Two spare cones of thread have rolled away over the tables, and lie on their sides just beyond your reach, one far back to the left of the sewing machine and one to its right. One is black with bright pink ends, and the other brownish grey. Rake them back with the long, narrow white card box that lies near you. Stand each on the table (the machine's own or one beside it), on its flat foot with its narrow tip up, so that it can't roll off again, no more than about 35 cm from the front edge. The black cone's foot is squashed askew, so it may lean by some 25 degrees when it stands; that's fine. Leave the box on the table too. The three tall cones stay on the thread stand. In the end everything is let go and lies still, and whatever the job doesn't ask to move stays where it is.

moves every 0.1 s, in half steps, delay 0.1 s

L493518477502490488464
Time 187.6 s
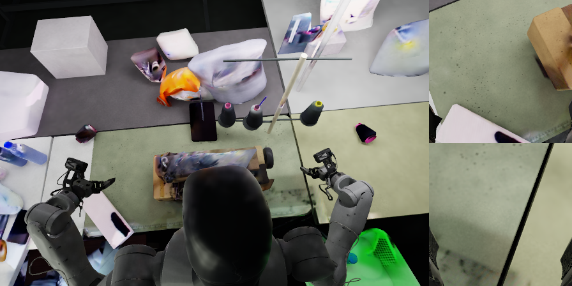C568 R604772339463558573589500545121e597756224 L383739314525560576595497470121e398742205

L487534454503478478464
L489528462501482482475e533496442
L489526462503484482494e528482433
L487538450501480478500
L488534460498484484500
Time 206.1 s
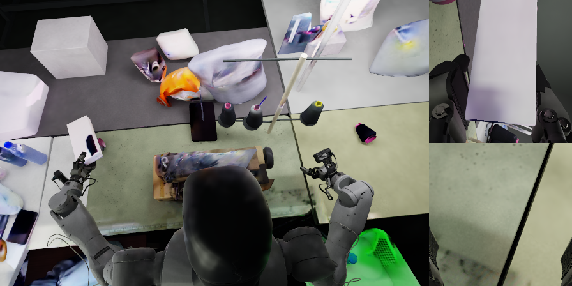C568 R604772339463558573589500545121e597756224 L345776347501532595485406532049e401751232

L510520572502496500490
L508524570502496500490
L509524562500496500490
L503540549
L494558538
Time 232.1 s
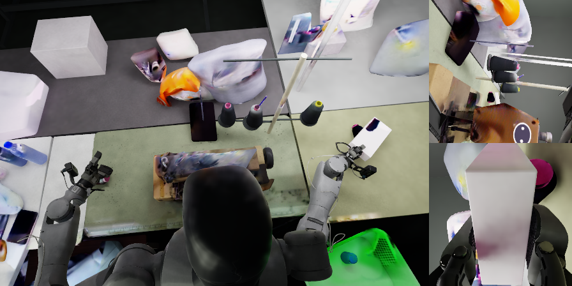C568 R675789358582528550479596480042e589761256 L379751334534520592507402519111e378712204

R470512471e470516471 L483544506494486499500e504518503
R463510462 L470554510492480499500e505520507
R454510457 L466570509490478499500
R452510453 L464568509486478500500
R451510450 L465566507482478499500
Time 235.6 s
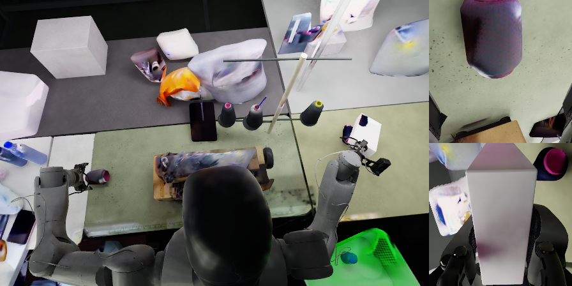C568 R658757352566550556470586459042e595760249 L340795325503596529490471595111e373712237

Re535482479
R504498499 Le498492502
Le498492502
R498504502
hold
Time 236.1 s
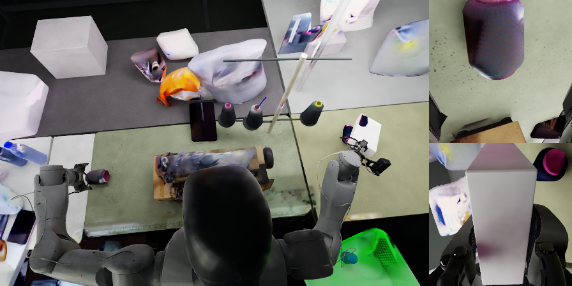C568 R659757352567549556470586459042e598758247 L340795325503596528490472596111e374712239

hold
hold
hold
hold
hold
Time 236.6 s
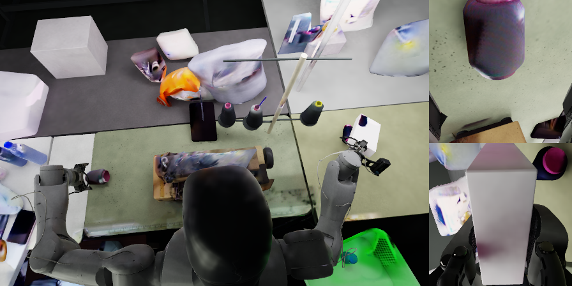C568 R658757352566550556470586459042e600757247 L341795325503596528490472596111e374713240

hold
R515514520500490502490 L504522503
R530528543498480502490 L509546505496502497500
R541536549496478499490 L516562504494504497500
R530520527496488497490e556456492 L511538506
R530520527496488499490e555452496 L507528505
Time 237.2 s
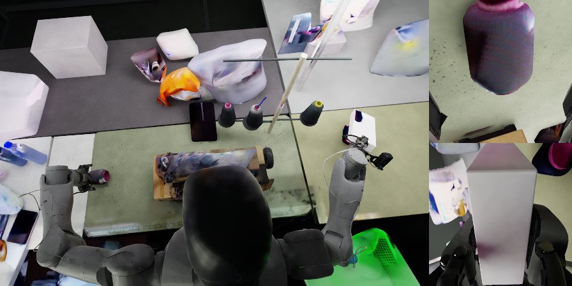C568 R663763360558551563473586456042e607752247 L342803325504596527491474596111e376716243

R534526543496480499490 L503530507
R543534549496478499490 L507540507
R530518529496488497490 L505526505
R527526524498490498490 L505524507
R521544533500486500490 L503528508
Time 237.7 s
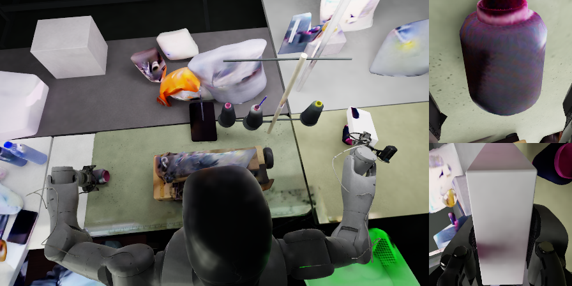C568 R670770370548552571481585451042e617742249 L342810327504596527491474596111e378720248

R524548526498490502490 L507530507
R514550512 L507532509e515510535
R505558507 L504538511e522512544
R498550500 L503528507
R487524478 L504512503
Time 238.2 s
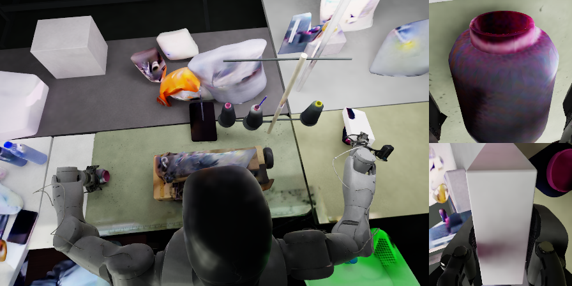C568 R673784373544553572482584449042e618740251 L343818329504596526491474596111e381723253

R484498461
R481500449 L504502503498500498460
R480506444 L504502503498500498460
R480506442498502500490 L502500502500500500460
R480506442 L501502496500500500460
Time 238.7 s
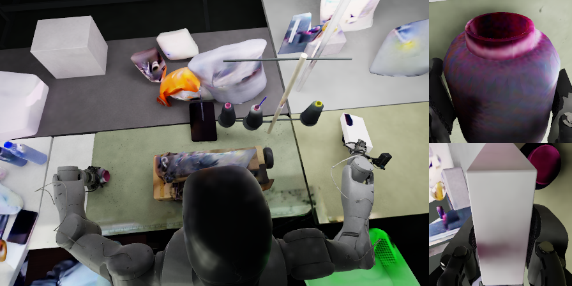C568 R670782362545552573483585450042e617742241 L343818330505596526491474596087e382723255

R479512440 L501502496500500500460
R481514439 L500502498498500500460
R482514441
R485514449e478512456
R488514458e479512465
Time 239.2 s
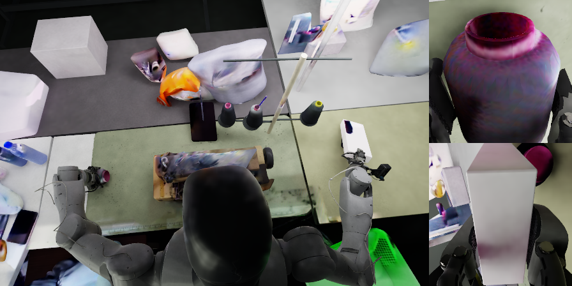C568 R666782351546551573483585450042e615743230 L343818330505596526491474596087e382723255

R492514473
R491512476
R491512476
R491512476
R493512479
